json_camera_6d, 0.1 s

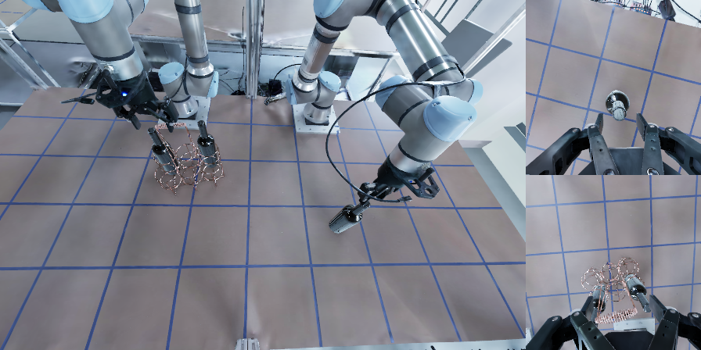R -305 -131 565, -9 50 86, -100 -7 -6, 88. L 330 73 606, -3 60 80, -96 21 -20, 56. Camera 817, 7 -50 -86
{"right": {"position": [-0.305, -0.131, 0.565], "rotation": [-0.029, 0.865, -0.501, -0.995, -0.071, -0.064], "gripper": 0.088}, "left": {"position": [0.330, 0.073, 0.606], "rotation": [0.286, 0.775, -0.564, -0.958, 0.211, -0.196], "gripper": 0.056}}

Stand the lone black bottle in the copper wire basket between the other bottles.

{"right": {"position": [-0.305, -0.131, 0.565], "rotation": [-0.029, 0.865, -0.501, -0.995, -0.071, -0.064], "gripper": 0.088}, "left": {"position": [0.330, 0.084, 0.621], "rotation": [0.286, 0.774, -0.564, -0.958, 0.212, -0.196], "gripper": 0.056}}
